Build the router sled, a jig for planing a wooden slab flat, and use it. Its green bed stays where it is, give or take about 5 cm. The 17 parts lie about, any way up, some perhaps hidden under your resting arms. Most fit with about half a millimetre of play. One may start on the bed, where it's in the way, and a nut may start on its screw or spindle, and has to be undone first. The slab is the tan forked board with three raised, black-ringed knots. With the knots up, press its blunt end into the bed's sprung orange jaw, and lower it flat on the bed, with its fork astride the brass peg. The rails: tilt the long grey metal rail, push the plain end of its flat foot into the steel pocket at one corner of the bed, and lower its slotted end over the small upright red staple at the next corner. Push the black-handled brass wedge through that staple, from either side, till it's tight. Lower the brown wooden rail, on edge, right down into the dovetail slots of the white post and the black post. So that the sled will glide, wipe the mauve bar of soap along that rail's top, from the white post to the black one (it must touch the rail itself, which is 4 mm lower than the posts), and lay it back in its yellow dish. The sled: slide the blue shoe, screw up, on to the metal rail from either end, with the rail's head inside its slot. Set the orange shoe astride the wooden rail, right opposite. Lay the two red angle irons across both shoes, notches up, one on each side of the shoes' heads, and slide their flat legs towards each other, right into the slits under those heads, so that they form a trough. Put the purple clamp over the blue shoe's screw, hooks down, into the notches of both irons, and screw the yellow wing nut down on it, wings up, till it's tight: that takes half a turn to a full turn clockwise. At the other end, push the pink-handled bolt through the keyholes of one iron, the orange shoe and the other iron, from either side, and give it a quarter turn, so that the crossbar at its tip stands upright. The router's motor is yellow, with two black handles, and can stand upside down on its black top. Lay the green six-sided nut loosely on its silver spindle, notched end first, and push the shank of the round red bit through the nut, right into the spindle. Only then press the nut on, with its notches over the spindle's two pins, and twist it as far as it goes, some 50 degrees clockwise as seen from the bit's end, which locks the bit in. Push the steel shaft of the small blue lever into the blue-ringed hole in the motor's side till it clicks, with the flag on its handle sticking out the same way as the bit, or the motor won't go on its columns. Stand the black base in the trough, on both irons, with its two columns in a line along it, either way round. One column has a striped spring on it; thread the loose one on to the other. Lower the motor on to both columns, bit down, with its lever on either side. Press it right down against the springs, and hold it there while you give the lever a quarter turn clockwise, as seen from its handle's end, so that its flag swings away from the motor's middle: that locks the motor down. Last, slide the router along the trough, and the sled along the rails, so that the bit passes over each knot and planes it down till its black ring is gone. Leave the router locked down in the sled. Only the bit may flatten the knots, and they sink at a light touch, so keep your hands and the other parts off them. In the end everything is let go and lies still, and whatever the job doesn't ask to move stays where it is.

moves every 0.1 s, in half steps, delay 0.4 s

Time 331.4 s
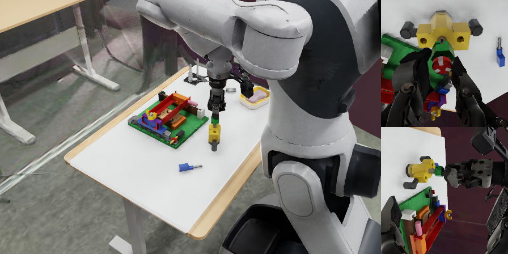C539 R549672531484527405478405477108e611597576 L522689496500600495493495400022e485572454

hold
hold
hold
hold
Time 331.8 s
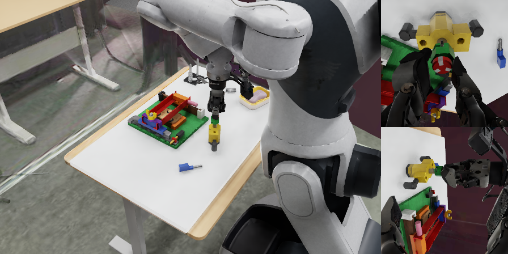C539 R549672531484527405478405477108e611597576 L522690496500600495493495400022e485572454

hold
hold
hold
L500500500498500499529
L500500500498500499529
L500500500500500500524
L502500499501500498507
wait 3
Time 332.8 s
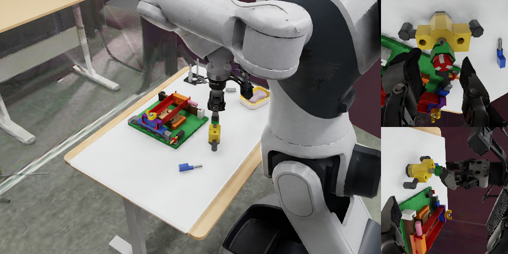C539 R549672531484527405478405477108e611597576 L522690496500600495493495400046e485573454

L500480500
L499458502
L498446508
L498444508503500503500
L498466506
